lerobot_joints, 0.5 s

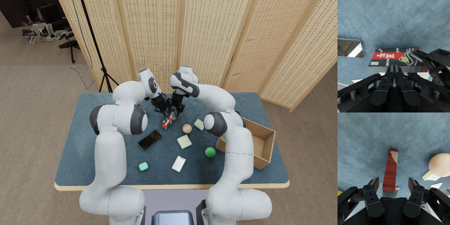R joints -4 64 32 -60 -6 92 18, 606 2 74, -53 23 -81, -61 -77 19, 60. L joints -3 36 -7 -96 -26 113 -90, 582 55 110, -33 -41 -85, 77 -64 1, 1. Camera -136 39 1189, 56 -1 -83, 1 -100 2
{"right_j1.pos": -3.8, "right_j2.pos": 63.9, "right_j3.pos": 32.5, "right_j4.pos": -60.4, "right_j5.pos": -6.0, "right_j6.pos": 91.9, "right_j7.pos": 17.8, "right_grip.pos": 71, "left_j1.pos": -3.4, "left_j2.pos": 36.3, "left_j3.pos": -6.5, "left_j4.pos": -96.1, "left_j5.pos": -26.1, "left_j6.pos": 113.1, "left_j7.pos": -90.4, "left_grip.pos": 2}

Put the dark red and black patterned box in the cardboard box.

{"right_j1.pos": -4.4, "right_j2.pos": 63.4, "right_j3.pos": 33.0, "right_j4.pos": -61.3, "right_j5.pos": -5.8, "right_j6.pos": 92.2, "right_j7.pos": 17.3, "right_grip.pos": 71, "left_j1.pos": -4.0, "left_j2.pos": 37.2, "left_j3.pos": -6.6, "left_j4.pos": -97.4, "left_j5.pos": -26.4, "left_j6.pos": 115.3, "left_j7.pos": -90.9, "left_grip.pos": 0}
